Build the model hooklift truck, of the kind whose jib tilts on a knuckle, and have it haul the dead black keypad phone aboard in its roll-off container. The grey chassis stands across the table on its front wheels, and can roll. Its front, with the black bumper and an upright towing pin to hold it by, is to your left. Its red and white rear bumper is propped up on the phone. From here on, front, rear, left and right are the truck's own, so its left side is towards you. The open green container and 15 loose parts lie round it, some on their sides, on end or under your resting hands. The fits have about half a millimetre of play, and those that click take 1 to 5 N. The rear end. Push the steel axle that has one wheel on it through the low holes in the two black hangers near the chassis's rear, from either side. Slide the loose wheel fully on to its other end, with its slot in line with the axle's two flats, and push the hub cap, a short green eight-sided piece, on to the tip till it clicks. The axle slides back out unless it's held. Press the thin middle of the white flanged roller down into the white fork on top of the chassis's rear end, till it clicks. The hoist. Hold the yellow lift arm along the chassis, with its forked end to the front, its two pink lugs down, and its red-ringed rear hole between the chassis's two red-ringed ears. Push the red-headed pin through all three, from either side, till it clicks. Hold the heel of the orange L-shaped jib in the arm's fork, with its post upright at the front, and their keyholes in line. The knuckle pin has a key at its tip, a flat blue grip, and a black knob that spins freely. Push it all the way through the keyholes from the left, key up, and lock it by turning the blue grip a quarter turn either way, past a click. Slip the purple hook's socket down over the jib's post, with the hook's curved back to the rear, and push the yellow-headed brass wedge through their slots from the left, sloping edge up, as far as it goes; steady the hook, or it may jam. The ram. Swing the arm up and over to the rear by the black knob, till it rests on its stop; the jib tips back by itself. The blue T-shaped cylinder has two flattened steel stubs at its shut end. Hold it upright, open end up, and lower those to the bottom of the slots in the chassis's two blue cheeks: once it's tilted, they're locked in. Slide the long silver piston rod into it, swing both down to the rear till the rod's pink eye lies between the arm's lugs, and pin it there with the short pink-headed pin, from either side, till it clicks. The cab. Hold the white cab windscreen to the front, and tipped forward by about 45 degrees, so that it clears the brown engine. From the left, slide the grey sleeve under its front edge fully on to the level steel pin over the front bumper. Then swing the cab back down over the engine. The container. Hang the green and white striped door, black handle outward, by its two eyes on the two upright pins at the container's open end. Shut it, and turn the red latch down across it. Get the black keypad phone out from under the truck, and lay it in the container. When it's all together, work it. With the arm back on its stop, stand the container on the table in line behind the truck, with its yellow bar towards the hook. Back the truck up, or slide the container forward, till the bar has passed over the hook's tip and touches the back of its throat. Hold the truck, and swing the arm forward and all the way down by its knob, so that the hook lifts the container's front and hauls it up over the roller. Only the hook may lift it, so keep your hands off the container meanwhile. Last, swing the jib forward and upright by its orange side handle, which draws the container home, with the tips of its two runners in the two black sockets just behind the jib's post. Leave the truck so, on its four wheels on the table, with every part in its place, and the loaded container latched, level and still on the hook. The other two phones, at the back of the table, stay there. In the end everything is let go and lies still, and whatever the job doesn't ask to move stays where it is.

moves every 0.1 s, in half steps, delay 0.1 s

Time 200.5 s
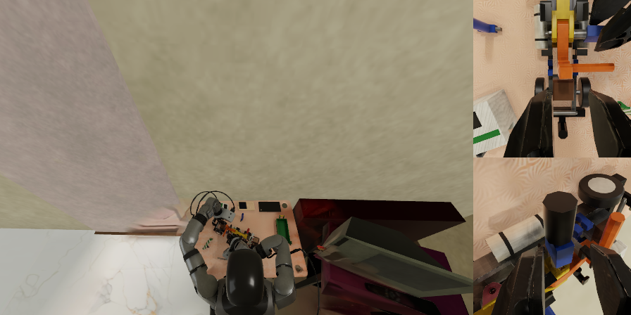C550 R496772331473582551419452535030e547718309 L490753343533593485458501409023e456701308

R508508500482506460500
R510508501482506460500
R510508501482506460500
R508506500482506460500
R508504502482506460500
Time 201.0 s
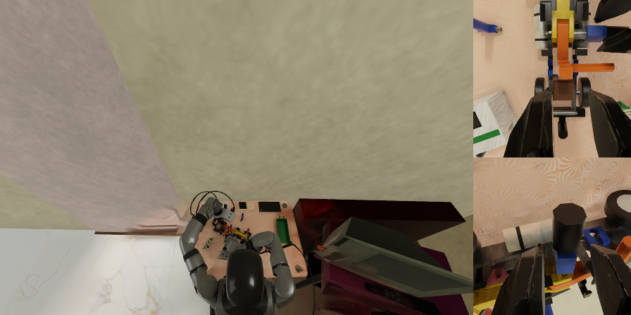C550 R496774330500591540409483538030e536713309 L490753343533593485458501409023e456701308

R509502505482508460500
R509502505482508460500
R511500505482508460500
R513498506482508460500
R514498508488508474500
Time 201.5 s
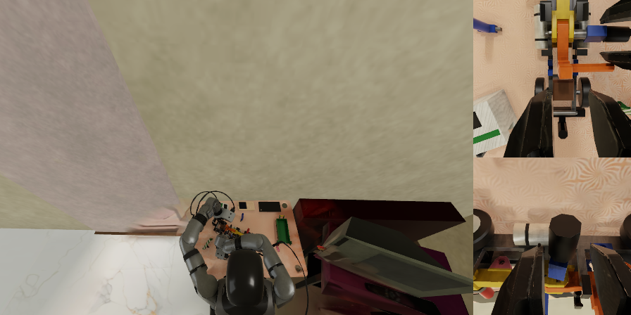C550 R495774329526592529409514538030e526711306 L490753343533593485458501409023e456701308

R514496510495508488500
R512496509499506496500
R508498508501506498500
R508498508501506498500
R507498506
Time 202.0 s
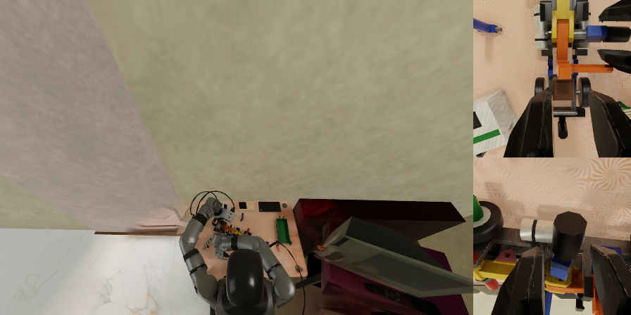C550 R496774330530591528410517540030e523711304 L490753343533593485458501409023e456701308

R505498503
R503498503
hold
hold
hold
